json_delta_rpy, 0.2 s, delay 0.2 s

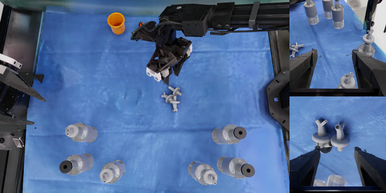R 70 -53 72, -39 -8 -92, 70 -67 -24, 42. L -75 236 298, -32 -89 -33, -93 36 -6, 42. Camera -142 5 680, 24 4 -97, 1 -100 -4

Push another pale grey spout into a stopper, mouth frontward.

{"right": {"position": {"x": -1.3, "y": -1.0, "z": -6.8}, "rotation": {"roll": 0.3, "pitch": 0.4, "yaw": -0.2}, "grip": 0.62}, "left": {"grip": 0.62}}
